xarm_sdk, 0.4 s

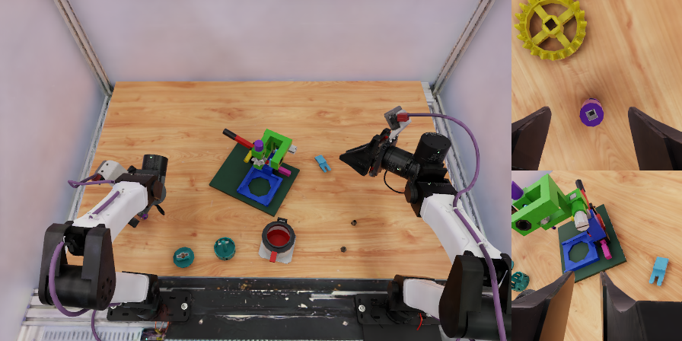R 323 -184 215, 61 78 -17, 68 -62 -40, 27. L 252 375 70, 28 66 -70, 92 -39 0, 75. Camera -172 22 954, 52 2 -86, 1 -100 -2
right.set_servo_cartesian([323.2, -184.4, 215.2, -112.6, -64.1, -17.5])
right.set_gripper_position(263)
left.set_servo_cartesian([252.2, 374.5, 69.9, -179.9, -45.9, 66.8])
left.set_gripper_position(728)

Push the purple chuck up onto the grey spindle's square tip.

right.set_servo_cartesian([323.4, -184.4, 215.5, -112.6, -64.2, -17.5])
right.set_gripper_position(273)
left.set_servo_cartesian([254.0, 373.9, 68.1, -180.9, -45.1, 67.6])
left.set_gripper_position(737)
